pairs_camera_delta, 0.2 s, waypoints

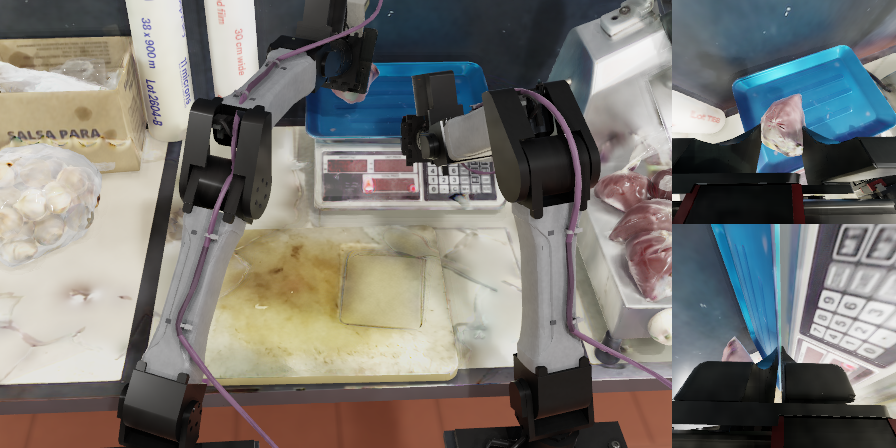R 121 -146 1332, 3 -15 99, 1 99 15, 2. L 21 -244 1335, 30 -22 93, 94 23 -25, 53. Camera 889, 0 -74 -67

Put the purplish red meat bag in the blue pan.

R: position x=+12 y=-7 z=-5 rotation rx=+1.5 ry=+0.4 rz=+0.4 grip=-2 | L: position x=+21 y=+4 z=+13 rotation rx=-0.4 ry=+0.1 rz=+0.3 grip=-41
